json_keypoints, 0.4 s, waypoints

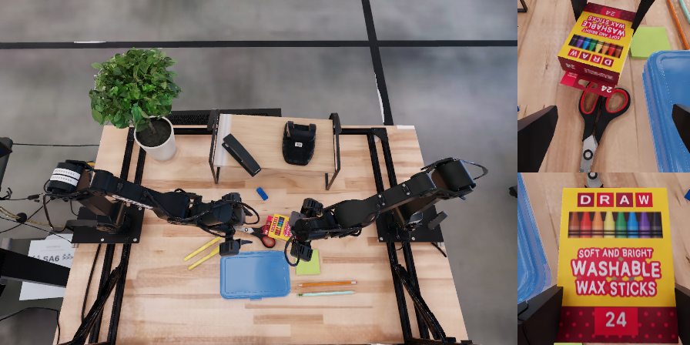R -41 -106 88, 16 48 -86, 95 -30 1, 64. L -43 34 128, 0 -74 -68, -100 0 1, 79. Camera -291 14 1051, 42 -1 -91, -1 -100 1
{"right": {"points": [-59.6, -163.8, 191.2, -80.4, -93.7, 87.2, -0.6, -119.2, 87.8]}, "left": {"points": [-42.1, 122.0, 208.8, -92.0, 33.8, 127.8, 6.8, 33.7, 127.3]}}

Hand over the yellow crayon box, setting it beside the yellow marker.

{"right": {"points": [-54.6, -146.4, 195.5, -77.9, -79.9, 91.7, -6.3, -94.0, 92.3]}, "left": {"points": [-42.3, 122.0, 209.0, -92.8, 33.8, 128.1, 7.0, 33.7, 127.5]}}
